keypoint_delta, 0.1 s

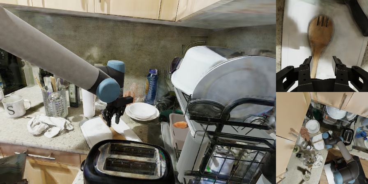R -81 427 593, -1 100 -2, -71 -3 -70, 38. Camera 519, 4 39 92, 99 -10 0

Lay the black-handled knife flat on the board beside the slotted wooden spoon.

R511484428477503497517495471
